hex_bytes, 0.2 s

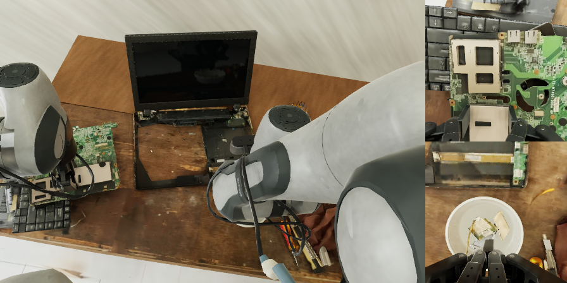R 158 793 341, 0 100 0, 99 0 12, 2. L -277 767 387, -1 100 1, -25 -1 97, 53. Camera 845, 6 83 55, 100 -8 0

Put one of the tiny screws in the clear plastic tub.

7D58358448017F87FDFFF800800800800800800D95
